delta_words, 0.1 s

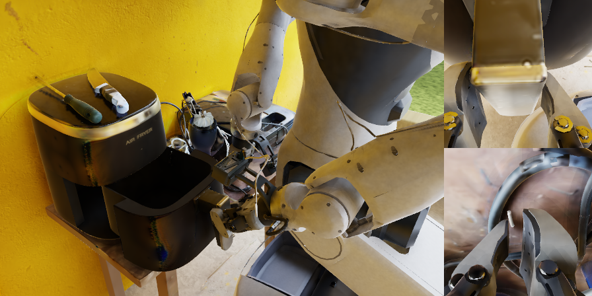R 48 607 848, -8 99 7, -69 0 -72, 7. L 2 490 546, -70 52 48, 56 0 83, 42. Camera 619, 0 52 85, 100 0 0

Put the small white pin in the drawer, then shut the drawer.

R right 1 down 3 away 1 tipaway 0 close 1 L right 0 tipaway 0 close 42
